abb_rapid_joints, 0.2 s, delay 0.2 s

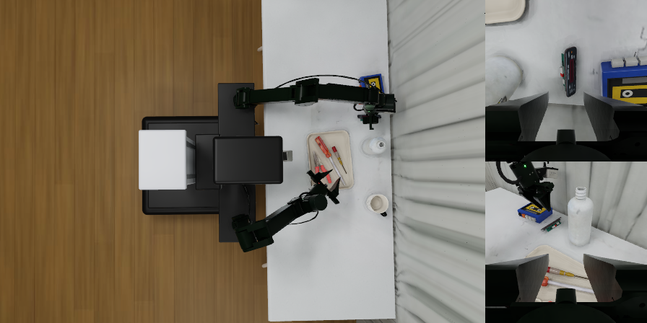R joints 20 89 38 25 -19 171, 377 -49 173, 66 63 -40, 67 -74 -4, 43. L joints -4 142 126 -58 7 -3, 541 209 89, 26 -15 -95, 3 99 -14, 44. Camera -3 -40 2009, 1 2 -100, 100 1 1
T_ROB_R: MoveAbsJ [19.8,88.9,38.2,25.3,-18.6,170.7], vmax, fine, tool0;
T_ROB_R: g_MoveTo 43.1;
T_ROB_L: MoveAbsJ [-4.0,141.9,126.0,-58.5,7.0,-3.4], vmax, fine, tool0;
T_ROB_L: g_MoveTo 44.5;

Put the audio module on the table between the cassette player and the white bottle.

Stop;
